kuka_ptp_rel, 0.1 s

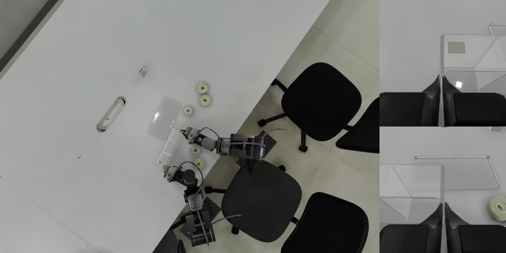R joints 33 108 23 73 18 2, 367 -49 59, 95 25 -19, 26 -96 3, 3. L joints -36 91 14 53 -48 -20, 313 149 52, 93 25 -28, 26 -96 2, 2. Camera 261 7 1466, 6 -7 -100, -76 -65 0

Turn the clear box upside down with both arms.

R: PTP_REL {A1 0.05, A2 0.21, A3 -0.06, A4 0.42, A5 0.09, A6 -0.05}
R: GRIP(1.2)
L: PTP_REL {A1 -0.02, A2 0.07, A3 -0.09, A4 0.23, A5 -0.10, A6 -0.01}
L: GRIP(0.0)
